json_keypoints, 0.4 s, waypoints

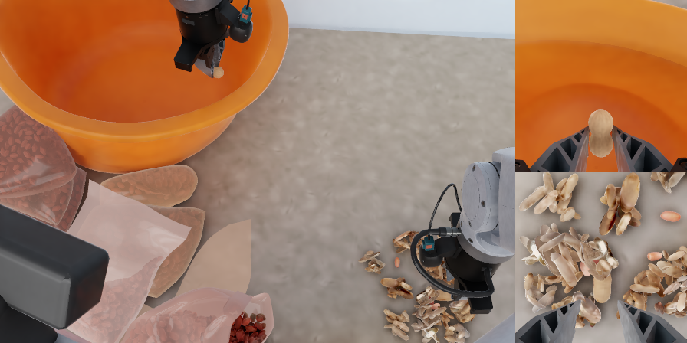R 424 -289 48, 0 0 -100, 91 42 0, 27. L 552 160 190, 11 -2 -99, -99 -2 -11, 17. Camera 1 -166 856, 51 23 -83, 41 -91 0
{"right": {"points": [423.8, -288.8, 168.3, 402.7, -298.5, 48.2, 445.2, -278.9, 48.3]}, "left": {"points": [538.9, 162.7, 308.8, 533.4, 159.9, 187.6, 570.0, 160.5, 191.5]}}

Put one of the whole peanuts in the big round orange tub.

{"right": {"points": [423.5, -287.8, 168.7, 402.6, -297.4, 48.6, 444.9, -278.0, 48.7]}, "left": {"points": [541.5, 267.3, 172.4, 541.9, 268.7, 51.4, 573.3, 271.4, 55.7]}}
